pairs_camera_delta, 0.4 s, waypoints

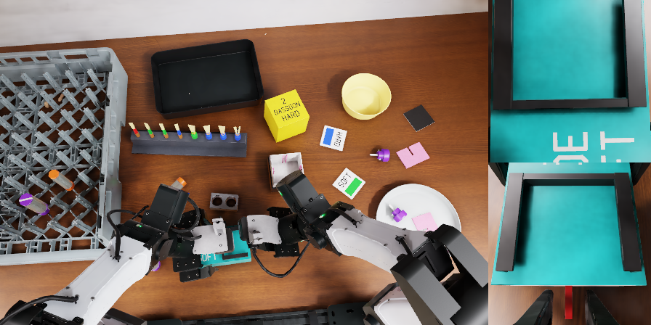R 26 172 883, -65 35 67, -14 -93 35, 22. L -74 184 876, 50 25 83, 14 92 -36, 94. Camera 915, -1 -36 -93

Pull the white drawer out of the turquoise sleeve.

R: position x=+0 y=+0 z=+1 rotation rx=+0.0 ry=+0.2 rz=+0.0 grip=-22 | L: position x=+0 y=+0 z=+0 grip=-42
